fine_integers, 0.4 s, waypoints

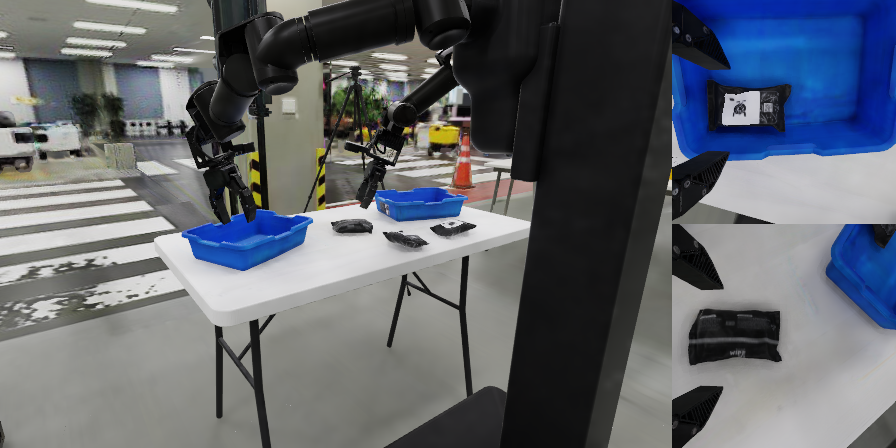R 518 -23 78, 20 33 -92, 86 -51 0, 103. L 461 420 107, -14 -24 -96, -91 -35 22, 90. Camera -535 808 403, 79 -55 -27, -57 -82 0
51803,-2330,7790,-25251,-14407,-5051,10338,46097,41958,10683,23710,-16053,251,8992

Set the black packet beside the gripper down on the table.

52472,-18,1972,-25379,-14177,-4891,9034,44398,40286,4418,23419,-15893,-89,9028
